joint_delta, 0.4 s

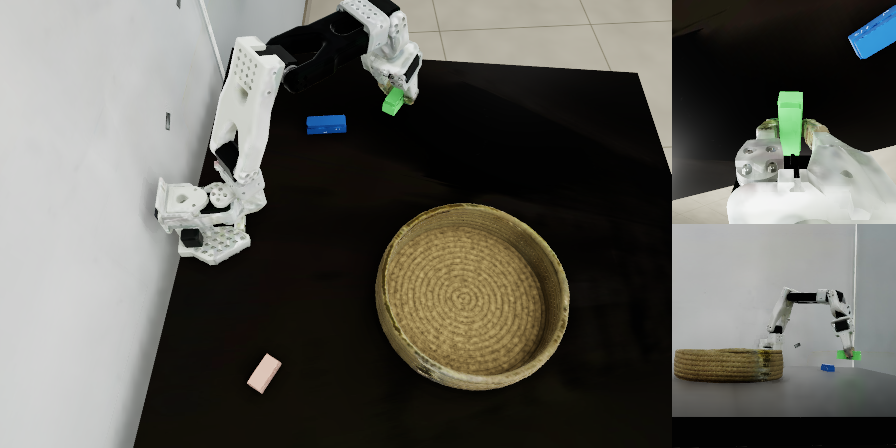R joints -36 27 -21 68 -70, -162 237 50, -17 22 -96, -60 -80 -8, 18. Camera 284 125 540, -46 2 -89, 5 100 -1

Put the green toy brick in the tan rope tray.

R514486511505499487
